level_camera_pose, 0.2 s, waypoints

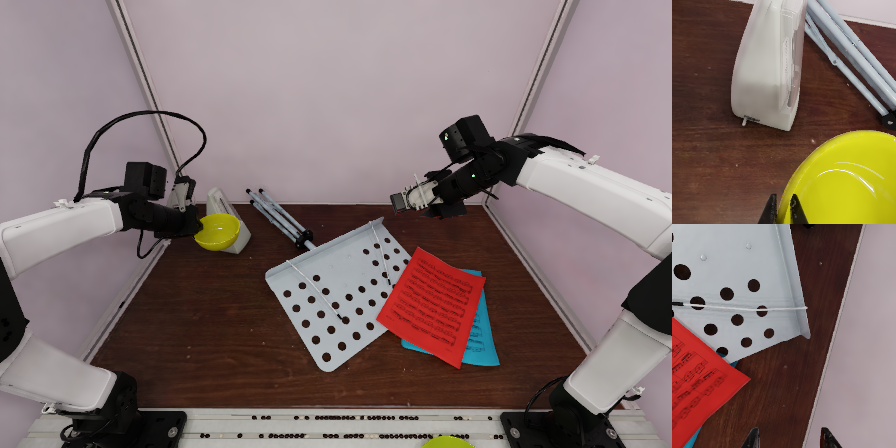R 203 390 545, -32 79 52, -26 -60 76, 34. L -350 469 567, 15 72 67, 98 -19 -2, 8. Camera 649, 0 63 78, 100 -1 0
R551597386468579552474440576034 L413617392515572567598481498008

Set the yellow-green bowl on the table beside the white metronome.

L408627389511575565597476511000
